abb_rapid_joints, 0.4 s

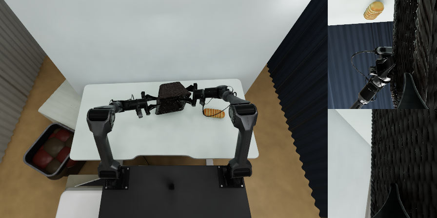R joints 2 126 -80 82 61 43, 444 -71 219, 19 89 -41, -98 15 -13, 61. L joints -3 118 -59 -96 65 -30, 397 88 224, 29 -90 -32, 96 26 13, 38. Camera -145 36 1144, 47 1 -88, -1 -100 -1
T_ROB_R: MoveAbsJ [2.3,126.1,-79.7,81.6,61.3,43.0], vmax, fine, tool0;
T_ROB_R: g_MoveTo 60.6;
T_ROB_L: MoveAbsJ [-3.3,118.1,-59.3,-95.5,64.5,-30.1], vmax, fine, tool0;
T_ROB_L: g_MoveTo 37.7;

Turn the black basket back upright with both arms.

T_ROB_R: MoveAbsJ [2.6,127.2,-81.9,80.4,63.2,65.9], vmax, fine, tool0;
T_ROB_R: g_MoveTo 59.5;
T_ROB_L: MoveAbsJ [-3.5,118.1,-63.2,-92.0,61.9,-56.2], vmax, fine, tool0;
T_ROB_L: g_MoveTo 35.3;
